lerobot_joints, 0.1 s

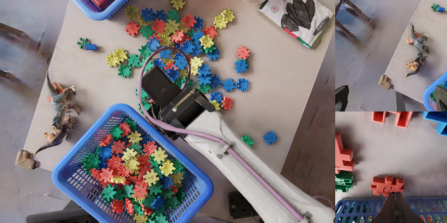R joints 36 125 88 -55 -22 88, 282 -27 30, -25 28 -93, -79 -62 2, 0. L joints 12 73 91 -80 6 12, 270 352 314, 48 1 -88, -1 -100 -1, 90. Camera 350 -29 550, -7 -5 -100, -12 -99 6
{"right_j1.pos": 36.0, "right_j2.pos": 124.7, "right_j3.pos": 87.6, "right_j4.pos": -55.1, "right_j5.pos": -21.9, "right_j6.pos": 87.6, "right_grip.pos": 0, "left_j1.pos": 12.5, "left_j2.pos": 73.4, "left_j3.pos": 91.1, "left_j4.pos": -79.7, "left_j5.pos": 5.7, "left_j6.pos": 11.7, "left_grip.pos": 100}

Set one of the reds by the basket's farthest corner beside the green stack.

{"right_j1.pos": 36.0, "right_j2.pos": 124.7, "right_j3.pos": 87.6, "right_j4.pos": -55.1, "right_j5.pos": -21.9, "right_j6.pos": 87.6, "right_grip.pos": 0, "left_j1.pos": 12.5, "left_j2.pos": 73.4, "left_j3.pos": 91.1, "left_j4.pos": -79.7, "left_j5.pos": 5.7, "left_j6.pos": 11.7, "left_grip.pos": 100}
